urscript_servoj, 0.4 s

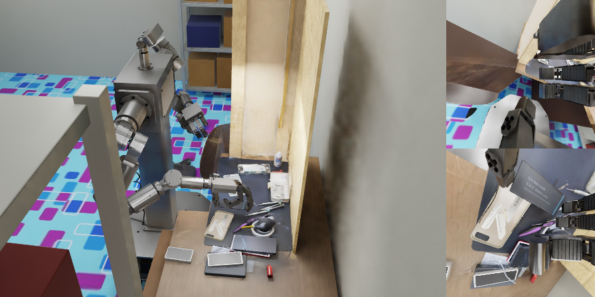R joints -117 79 -133 132 122 37 26, 385 -269 67, 4 -11 -99, -96 25 -7, 104, tips -59 -37 150, -98 -162 147, -64 -168 144, -6 -90 64. L joints -35 -51 -94 130 -133 -47 -40, 181 204 111, 22 -2 -98, 71 -68 17, 21, tips -57 92 118, -57 116 114, -34 141 123, -11 105 31. Camera 494 -1623 1291, -8 82 -56, 99 10 0
servoj([-2.0433, 1.3861, -2.3197, 2.3096, 2.1220, 0.6502, 0.4485]) # right
rq_move(42) # right
set_thumb([-0.059, -0.037, 0.150]) # right
set_index([-0.098, -0.162, 0.147]) # right
set_middle([-0.064, -0.168, 0.144]) # right
set_ring([-0.006, -0.090, 0.064]) # right
servoj([-0.6167, -0.8883, -1.6447, 2.2756, -2.3238, -0.8184, -0.6900]) # left
rq_move(213) # left
set_thumb([-0.057, 0.092, 0.118]) # left
set_index([-0.057, 0.116, 0.114]) # left
set_middle([-0.034, 0.141, 0.123]) # left
set_ring([-0.011, 0.105, 0.031]) # left

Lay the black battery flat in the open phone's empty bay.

servoj([-1.9298, 1.3433, -2.3484, 2.2672, 2.2296, 0.6675, 0.4339]) # right
rq_move(46) # right
set_thumb([-0.059, -0.036, 0.150]) # right
rq_move(211) # left
set_thumb([-0.057, 0.093, 0.118]) # left
set_index([-0.057, 0.115, 0.114]) # left
